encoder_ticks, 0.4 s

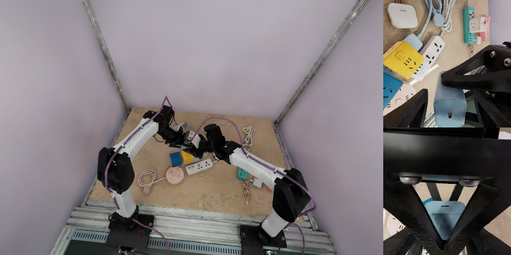R joints 41 101 77 -13 -25 -29, 329 81 211, 27 80 -54, 96 -21 17, 42. L joints -17 104 95 -69 43 -6, 329 88 215, -4 -70 -72, -25 -69 68, 53. Camera -90 42 871, 64 3 -77, 9 -100 3
2520,3196,2928,1902,1767,1719,42,1855,3230,3127,1268,2537,1981,53

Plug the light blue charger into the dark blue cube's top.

2520,3196,2928,1902,1767,1719,0,1855,3220,3127,1266,2523,1980,53
